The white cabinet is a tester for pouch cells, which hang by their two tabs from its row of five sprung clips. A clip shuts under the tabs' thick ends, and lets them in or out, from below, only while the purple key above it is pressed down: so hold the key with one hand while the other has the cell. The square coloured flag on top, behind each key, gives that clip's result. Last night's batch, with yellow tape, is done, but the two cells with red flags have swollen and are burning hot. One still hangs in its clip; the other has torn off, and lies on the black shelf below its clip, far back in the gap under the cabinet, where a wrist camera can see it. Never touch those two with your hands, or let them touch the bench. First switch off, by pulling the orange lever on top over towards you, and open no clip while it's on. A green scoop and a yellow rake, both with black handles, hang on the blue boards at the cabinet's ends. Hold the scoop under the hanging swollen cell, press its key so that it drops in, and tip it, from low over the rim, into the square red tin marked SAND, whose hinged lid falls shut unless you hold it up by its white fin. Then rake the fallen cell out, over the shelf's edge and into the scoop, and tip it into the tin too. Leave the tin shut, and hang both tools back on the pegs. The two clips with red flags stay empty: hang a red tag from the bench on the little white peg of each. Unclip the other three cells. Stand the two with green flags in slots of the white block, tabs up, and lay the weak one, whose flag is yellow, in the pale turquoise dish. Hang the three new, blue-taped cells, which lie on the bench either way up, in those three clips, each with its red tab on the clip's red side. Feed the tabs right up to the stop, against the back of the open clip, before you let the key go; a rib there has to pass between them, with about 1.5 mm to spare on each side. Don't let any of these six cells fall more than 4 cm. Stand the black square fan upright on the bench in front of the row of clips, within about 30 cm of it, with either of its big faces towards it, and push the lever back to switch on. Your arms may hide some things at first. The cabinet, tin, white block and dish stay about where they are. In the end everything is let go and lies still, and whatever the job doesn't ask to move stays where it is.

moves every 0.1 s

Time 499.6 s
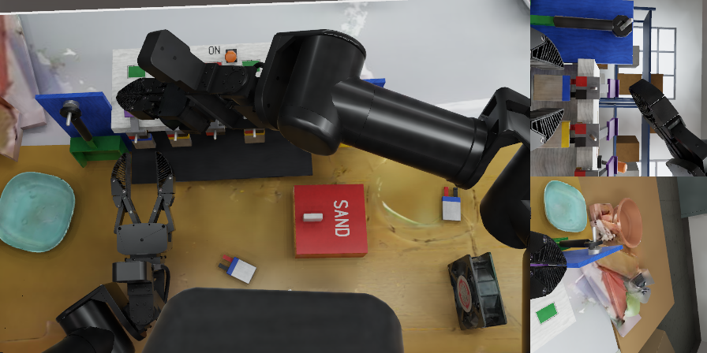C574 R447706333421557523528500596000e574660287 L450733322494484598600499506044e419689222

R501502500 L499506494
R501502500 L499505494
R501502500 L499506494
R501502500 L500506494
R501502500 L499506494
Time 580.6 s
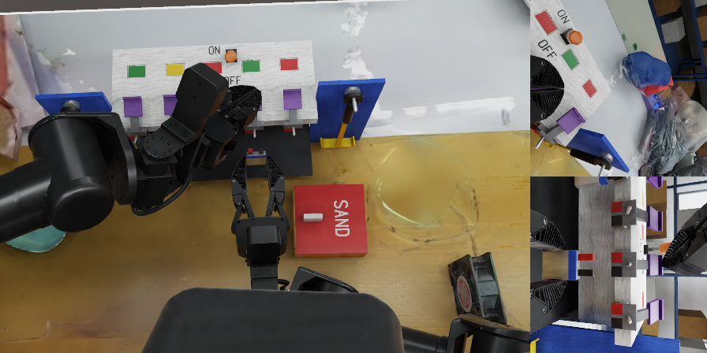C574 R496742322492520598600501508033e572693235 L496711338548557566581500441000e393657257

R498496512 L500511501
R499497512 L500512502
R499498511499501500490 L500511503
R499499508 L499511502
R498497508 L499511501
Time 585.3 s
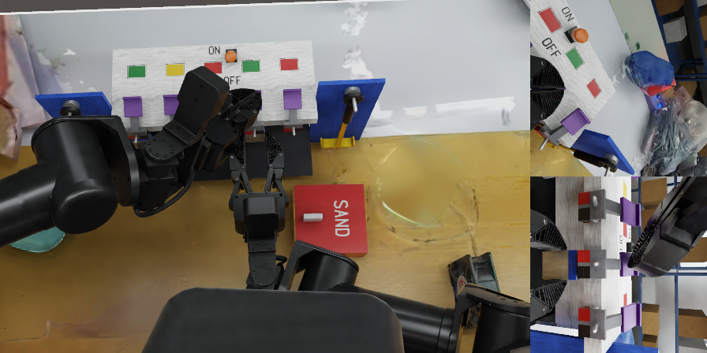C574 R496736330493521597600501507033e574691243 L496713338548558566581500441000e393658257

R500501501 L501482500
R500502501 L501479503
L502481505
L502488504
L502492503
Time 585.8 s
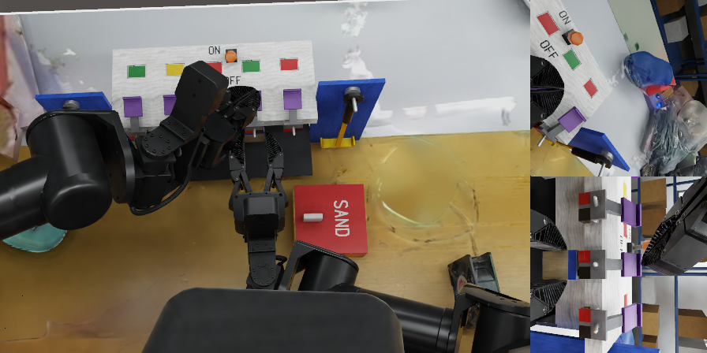C574 R495736330493521598600501507033e574691243 L496709337548559565580500441000e392656257

R500501501500500499514 L502492503
R500501501500500499513 L502492503
R500501501500500500511 L502492503
R500502498499500500505 L501494502
R500502498 L501496501
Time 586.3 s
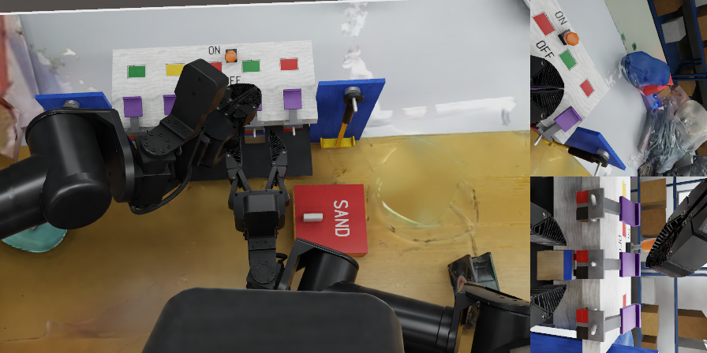C574 R495736331493521598600501507044e574691243 L496708338548558566580500441000e392656258

R500501498 L501498501
R501502498 L501498501
R501502498 L501498501
R502501493
R502500488
R501501488
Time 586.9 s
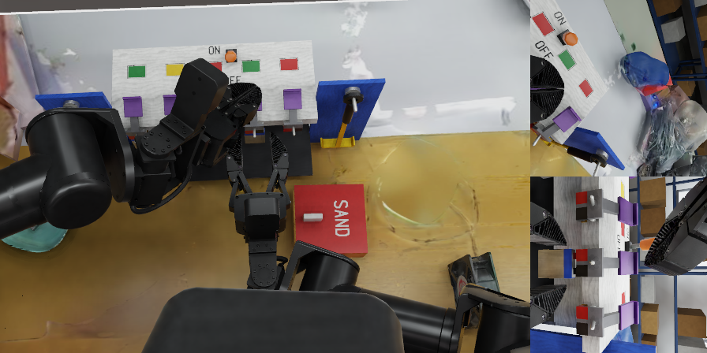C574 R496735329493521598600501507044e575691242 L496707338548558566581500441000e392656258

R500502488
R501501488
R500501488
R500499490
R500497491
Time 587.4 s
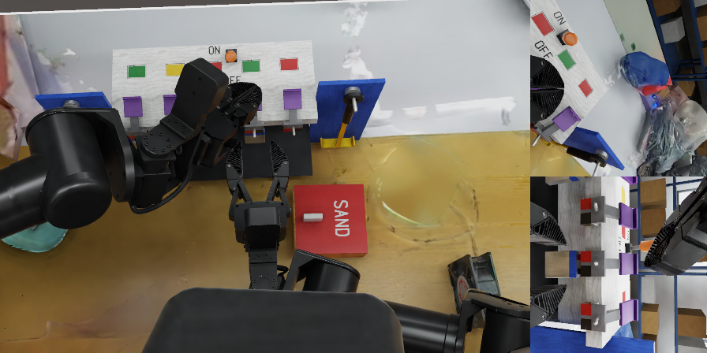C574 R496734326493521598600501507044e577691241 L496707338548557566581500441000e393656258

R500496492
R500497493
R500498493
R500500494
R500500495
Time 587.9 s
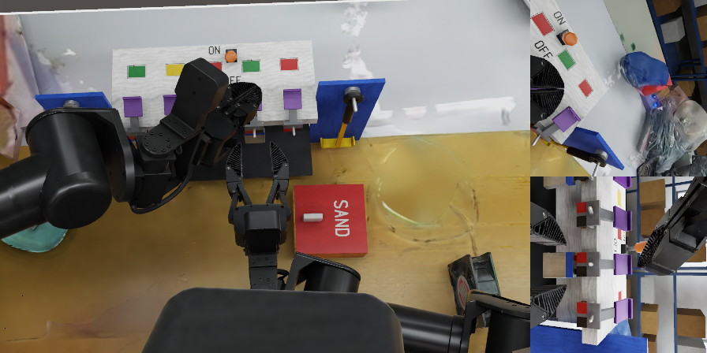C574 R496732324493521598600501507044e578690241 L496707338548557566581500441000e393656258

R500499495
R500498495e501502491
R500498495e501502491
R502499496
R501498497
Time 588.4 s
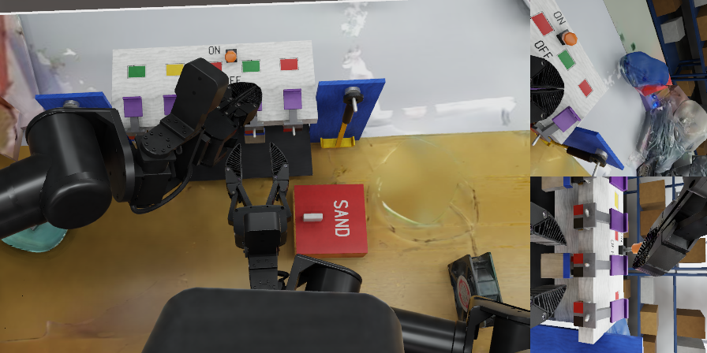C574 R496730324493521597600501507044e579690239 L496707338548557566581500441000e393656258

R501498497
R500498496
R500498496
R501498496
R501498496e501501492
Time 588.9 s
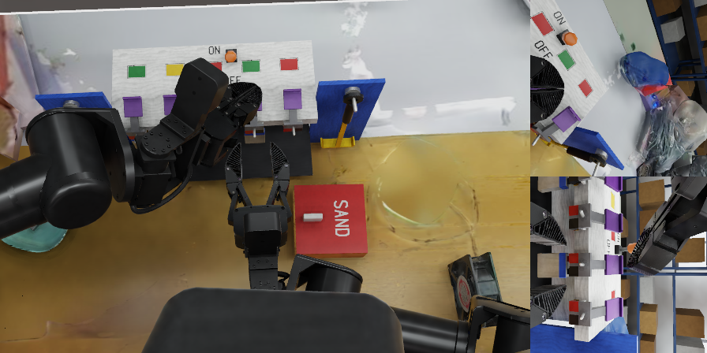C574 R496728323493521598600501507044e579690239 L496707338548557566581500441000e393656258

R500500497e499502491
R501502497
R500501497
R500501497
R500502497
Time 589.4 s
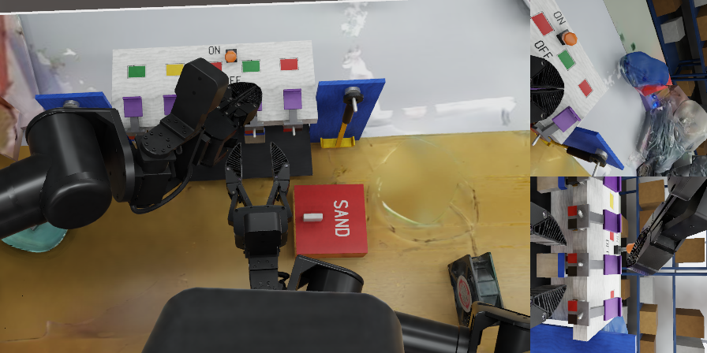C574 R496727323493521597600501507044e580691237 L496707338548557566581500441000e392656258

R500502497
R500502497
R500502497
R500502497
R500502498
R500502498
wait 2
L500500498500499498500e499501497
L500499492499494495500e498504492
L497501482496486491500e497508486
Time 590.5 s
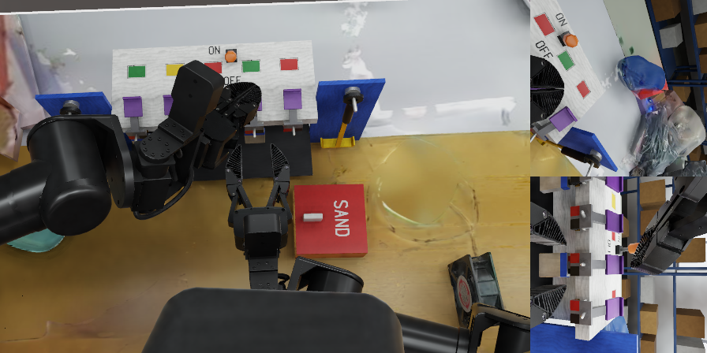C574 R496728322493521597600501507044e579691237 L496706337546555569585496447000e392657255

L494504471492480488500e496511480
L487510462488476487500e495512475
L480516455484474488500e495511473
L474522449481473490500e495509473
L473523448480475493500e495507476
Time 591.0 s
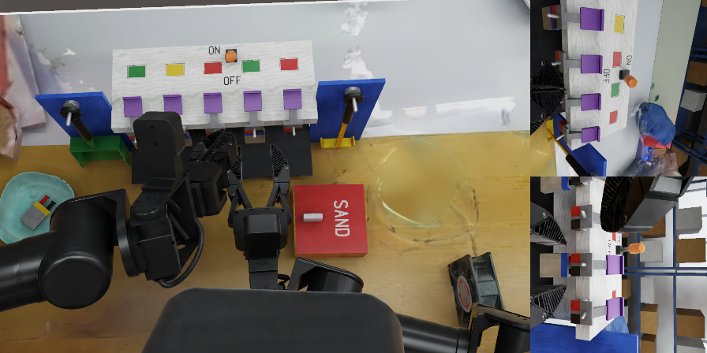C574 R496728322493521597600501507044e579691236 L485711318524566571596471495000e389662245

L478522453482481495500e496505481
L487514468488489497500e497502487
L494507485495496499500e499501494
L499502496
hold
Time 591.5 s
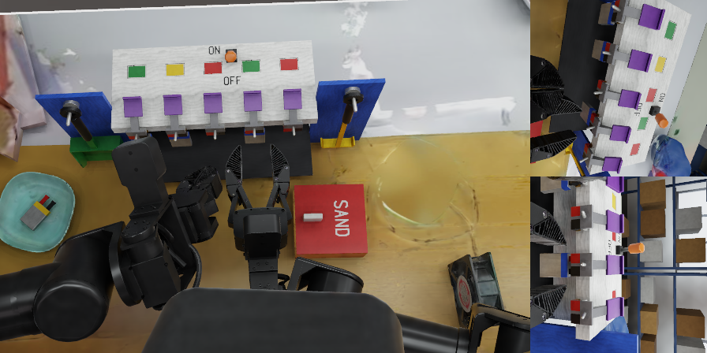C574 R496728322493521597600501507044e579691236 L480716308516575564594469512000e388663239

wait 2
L496520489494498500500e502504496
L487567457478492500500e505513484
L476614413461485501500e510522469
L482580433472489502500e507515477
L481577414470488503500e508514473
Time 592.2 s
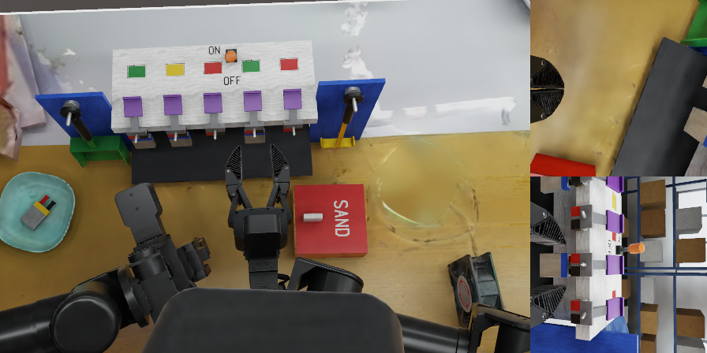C574 R496728322493521597600501507045e579691236 L472749282507595531591481538000e391669231

L479580391465485503500e510514467
L483557415475491504500e506509474
L491527451487495503500e504505485
L496512480494497501500e502502494
L496507487496499501500
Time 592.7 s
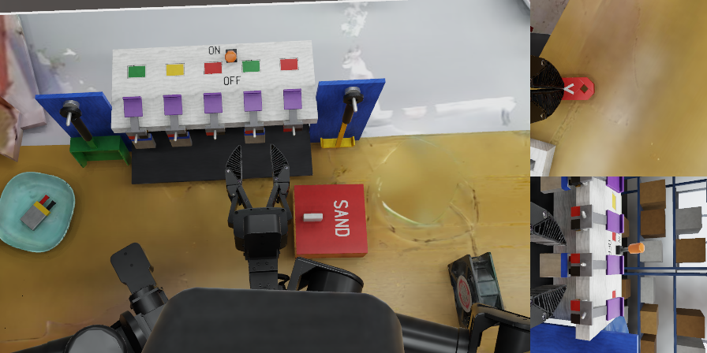C574 R496728322493521597600501507045e579691236 L465769253500600500585500552000e393672222

hold
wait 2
L500503500500499500540
L500504500500499500540
L501505499500499500534
L501506499500499500516
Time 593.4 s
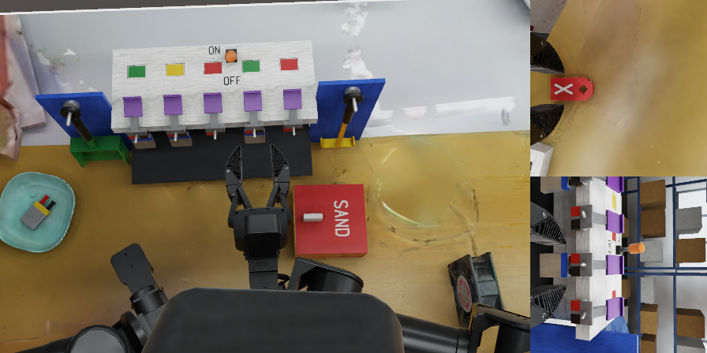C574 R496728322493521597600501507045e579691236 L465770253500600500585500553037e393673222

L501506499500499500506
L501506499
L501507499
L500508499
L500510499
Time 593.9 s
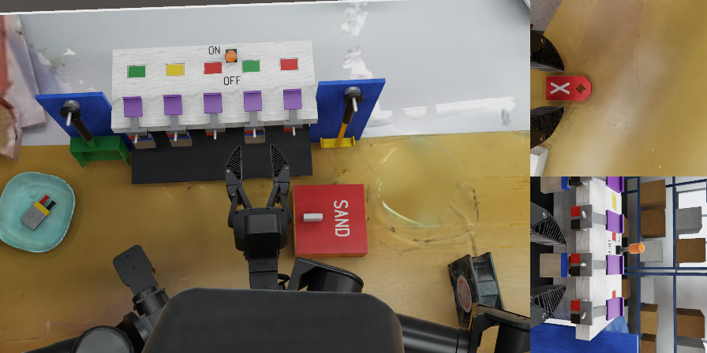C574 R496728322493521597600501507045e579691236 L465773253500600500584500554041e395674222

L500510499
L500506499
L500503499
hold
hold
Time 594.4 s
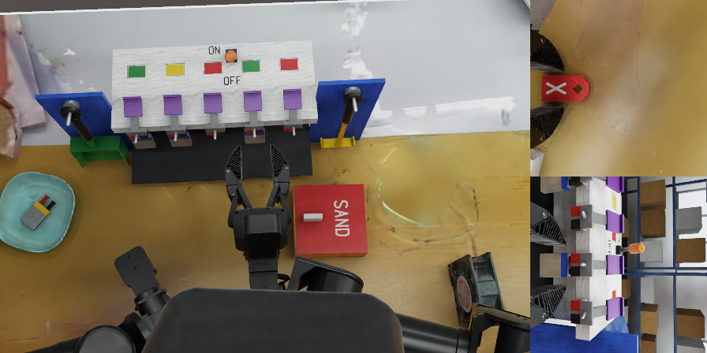C574 R496728322493521597600501507045e579691236 L465775253499600500584500554041e395675222

L500500499500500500460
L500500499500500500460
L500500499500500500469
L500500499500500500472
L500500499500500500472
L500500500500500500472
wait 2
L500491500
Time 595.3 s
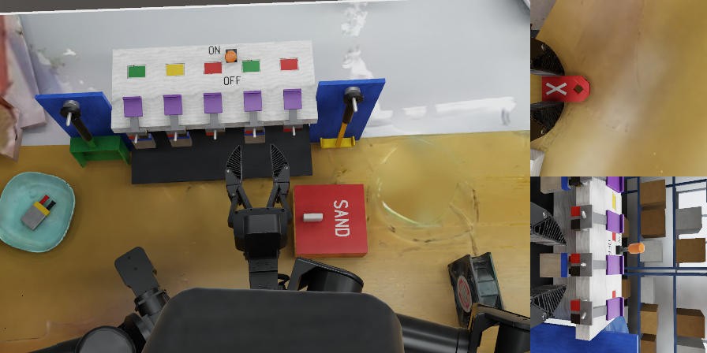C574 R496728322493521597600501507045e579691236 L465775252499600500584501554029e395675222

L500482500
L501477501
L501477502
L500486502
L500495502e497497505
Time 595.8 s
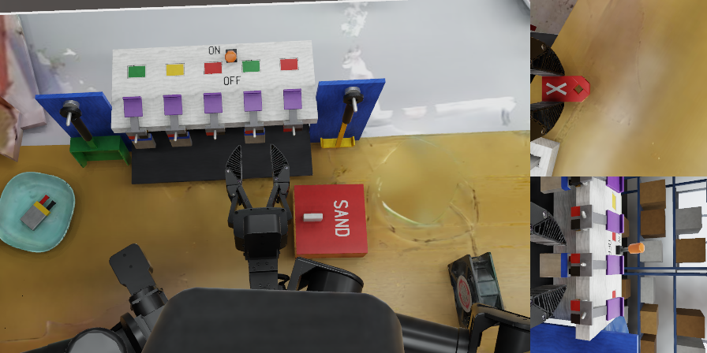C574 R496728322493521597600501507045e580691236 L465767252499600500584501554029e393672222

Le498498505
hold
hold
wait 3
R516500489e514498488
R550497463500501500500e544488464
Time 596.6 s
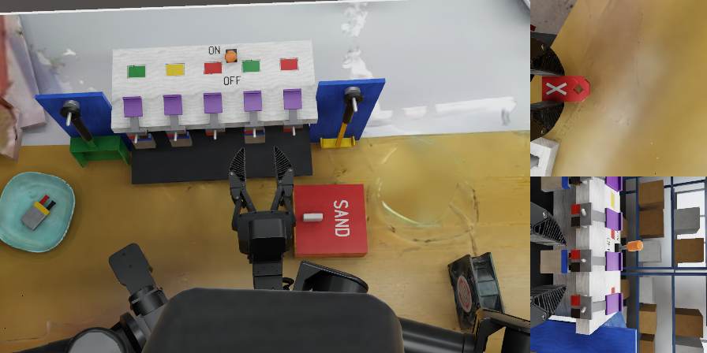C574 R501727319493520598600501507045e583690233 L465767252499600500584500554029e392672223

R574491442e567475447
R561489448e557472456
R528492475e527484479
R507496495
R501498501
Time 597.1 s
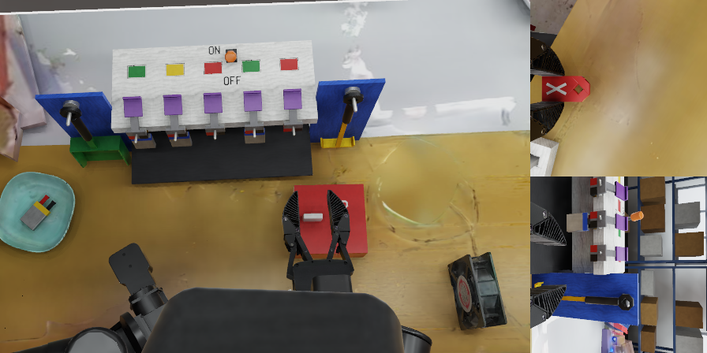C574 R518724303494522597600501506045e600682219 L465767252499600500584500554029e392672223

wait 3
L500500502e500500500
L500500508504501500490e501501500
L500500518508502501490e503503500
L500500525510504503490e505505500
L501499532513505504490e507507501
L501496538516505504490e507507501
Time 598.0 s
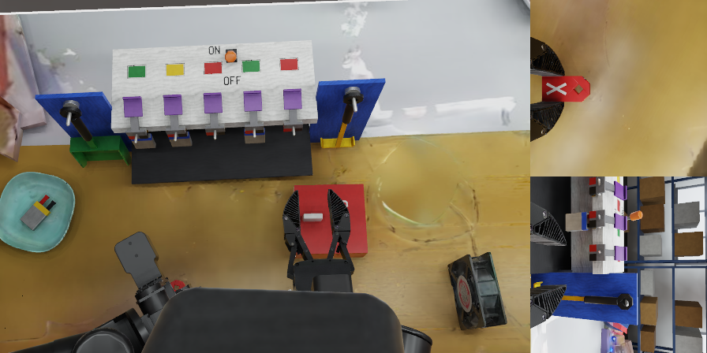C574 R519724303494521597600501506045e600682219 L466765265497598519587493548029e394674223

L502493542518506505490e508507501
L504489546520507506490e510509501
L505485547521507506490e510509501
L505481547522507507490e510509501
L506478546522508508490e511509502
